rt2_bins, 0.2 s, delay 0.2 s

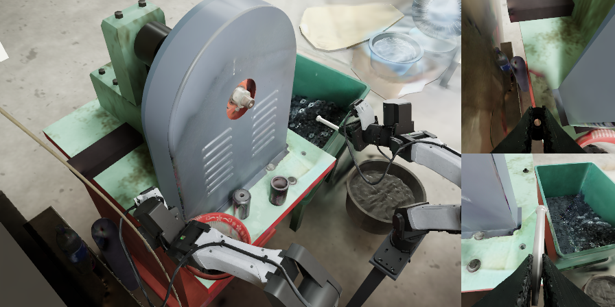R 305 -339 159, 85 -8 -52, -10 -99 -1, 12. L 486 246 162, 75 -18 -64, -22 -98 1, 11. Camera 24 464 1006, 43 -46 -78, -73 -68 0

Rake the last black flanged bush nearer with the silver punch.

0 168 115 117 129 128 132 255 103 105 114 131 148 133 255
